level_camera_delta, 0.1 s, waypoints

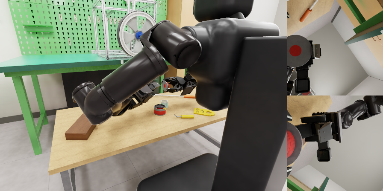R 142 260 938, -90 0 -43, -36 -55 75, 67. L 77 271 896, 72 -13 68, 32 -80 -50, 82. Camera 120, 0 33 94, 100 0 0

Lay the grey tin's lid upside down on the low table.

R545530529525491469486 L453508469505484548473
